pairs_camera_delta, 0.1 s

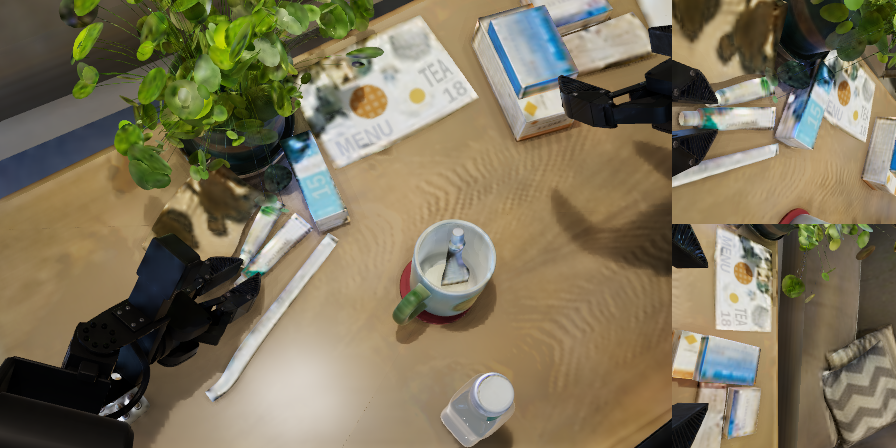R 267 -169 783, -39 -36 85, 86 -47 19, 108. L -110 62 906, 49 -30 82, 77 60 -24, 25. Camera 882, 0 -38 -92

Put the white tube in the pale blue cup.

R: position x=+0 y=+0 z=+0 rotation rx=+0.0 ry=-0.1 rz=+0.0 grip=-1 | L: position x=+3 y=+0 z=+2 grip=-14
